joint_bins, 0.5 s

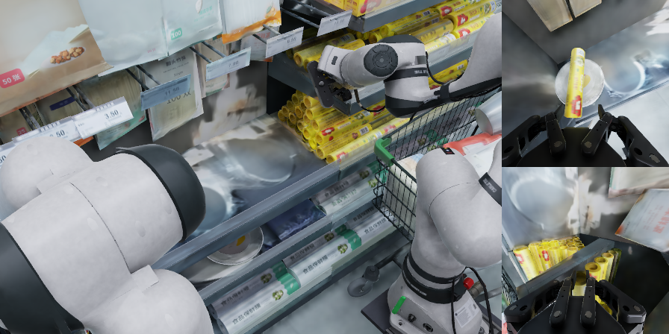R joints 57 -42 -81 -144 -119 149 -16, 545 -513 274, 70 -32 -63, 66 -3 75, 25. L joints -16 -4 21 -153 -38 176 70, 514 387 187, 47 -2 -88, -42 -88 -20, 77. Camera -264 384 1052, 58 -45 -68, -61 -79 0

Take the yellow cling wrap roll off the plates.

128 128 128 128 128 128 128 72 122 131 133 129 110 138 149 224
